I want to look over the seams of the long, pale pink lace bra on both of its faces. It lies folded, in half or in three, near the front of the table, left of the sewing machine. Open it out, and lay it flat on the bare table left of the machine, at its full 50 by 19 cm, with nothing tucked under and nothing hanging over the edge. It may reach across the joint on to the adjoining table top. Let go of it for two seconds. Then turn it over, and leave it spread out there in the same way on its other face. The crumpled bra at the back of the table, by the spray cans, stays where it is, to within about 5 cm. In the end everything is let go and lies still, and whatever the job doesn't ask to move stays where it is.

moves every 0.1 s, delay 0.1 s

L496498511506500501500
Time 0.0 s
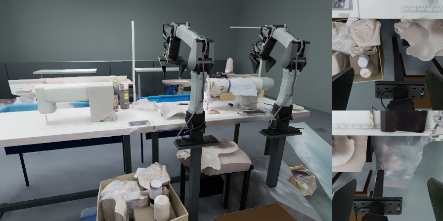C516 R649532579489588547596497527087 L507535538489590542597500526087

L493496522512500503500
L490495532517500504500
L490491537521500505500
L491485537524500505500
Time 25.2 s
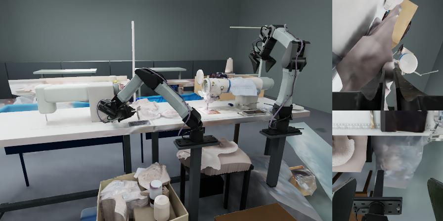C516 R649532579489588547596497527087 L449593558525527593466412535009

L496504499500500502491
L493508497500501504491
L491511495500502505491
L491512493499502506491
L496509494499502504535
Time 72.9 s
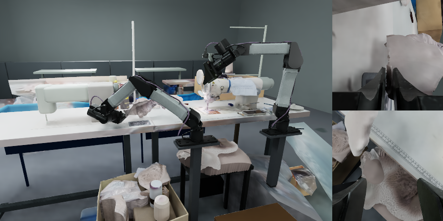C516 R555544544433561543555501584062 L435598553524515596531405507009

R484498498505498504500
R485496498505498504500
R485497498505498504500
R485498499504498503500
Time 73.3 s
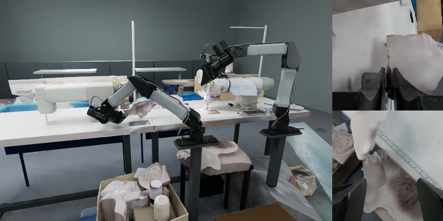C516 R552545543431559542553501585062 L435598553524515596531405507009

R486498499504498503500
R489496499504499503500
R491493499504499504500
R492492500504499504500
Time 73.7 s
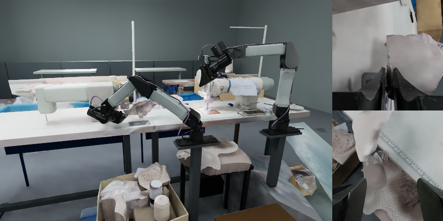C516 R550547542431559541551500586062 L435598553524515596531405507009

R493492501503500504500
R494493500503500503500
R494493500503500503500
R495494500503500503500
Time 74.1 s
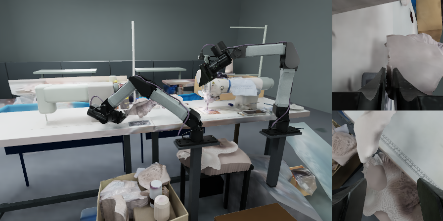C516 R549546542430558542551500586062 L435598553524515596531405507009

R496496501502500502500
R498498502
hold
hold
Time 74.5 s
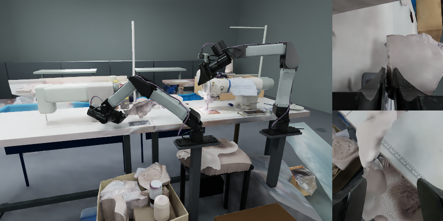C516 R548545542429555543551499586062 L435598553524515596531405507009

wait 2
R499508498507497499500
R497515496513494498500
R497523494519492496500
R498522494522491496500
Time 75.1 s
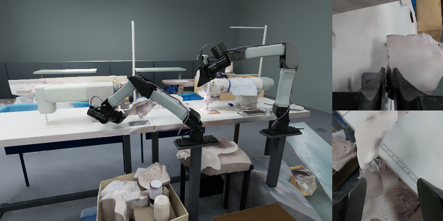C516 R547548541428554544548492588062 L435598553524515596531405507009

R497514496524491499505
R496509498524490501505
R496506499525490502506
R495503499525490502500
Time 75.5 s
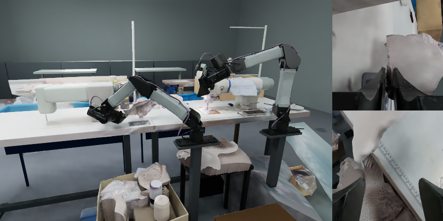C516 R546559538427550547536470588066 L435598553524515596531405507009

R495502497525490502500
R494503497525490502500
R495507497525490502500
R495511497525490500500
